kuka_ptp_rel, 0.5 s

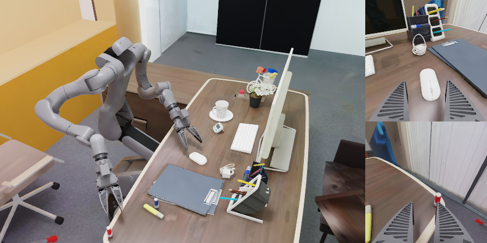R joints -139 -27 47 -137 76 -18 -44, 276 -657 90, 56 -61 -56, -74 -67 -1, 54. L joints 80 14 30 -144 -19 72 14, 453 -60 76, 69 -44 -58, -53 -85 1, 94. Camera 901 -1460 1240, -29 77 -56, 94 35 0

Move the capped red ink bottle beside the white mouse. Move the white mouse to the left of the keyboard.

R: PTP_REL {A1 2.83, A2 0.79, A3 1.17, A4 2.47, A5 0.42, A6 -1.64, A7 -0.51}
R: GRIP(54.7)
L: PTP_REL {A1 -1.97, A2 1.00, A3 1.26, A4 1.40, A5 -3.39, A6 -0.49, A7 3.13}
L: GRIP(94.9)
